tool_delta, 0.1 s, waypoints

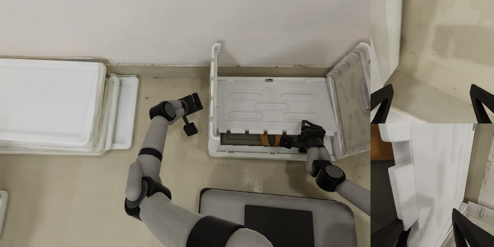R 386 869 260, 4 60 80, 4 -80 59, 46. L -57 866 360, 19 88 43, -92 32 -24, 89. Camera 969, -7 95 31, 100 8 0

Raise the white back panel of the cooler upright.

R500572477498498500501 L500500500500500500501
